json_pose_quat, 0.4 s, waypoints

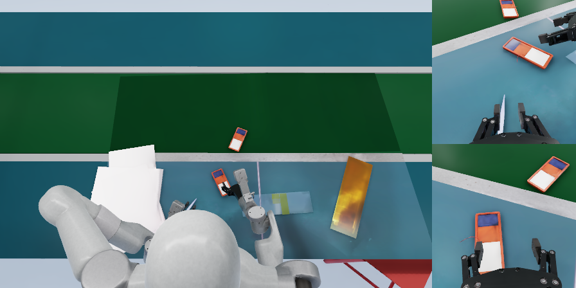R 388 -87 70, 73 32 -61, 41 -91 0, 71. L 278 91 59, 75 -41 -52, -45 -89 6, 27. Camera 37 -26 1227, 42 1 -91, 3 -100 0
{"right": {"position": [0.388, -0.087, 0.070], "rotation": [0.094, -0.877, -0.185, -0.434], "gripper": 0.071}, "left": {"position": [0.278, 0.091, 0.059], "rotation": [0.139, 0.852, -0.187, 0.468], "gripper": 0.027}}

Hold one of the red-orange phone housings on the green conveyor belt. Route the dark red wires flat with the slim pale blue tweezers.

{"right": {"position": [0.373, -0.071, 0.051], "rotation": [0.095, -0.878, -0.194, -0.428]}, "left": {"position": [0.268, 0.107, 0.044], "rotation": [0.150, 0.829, -0.226, 0.489], "gripper": 0.026}}
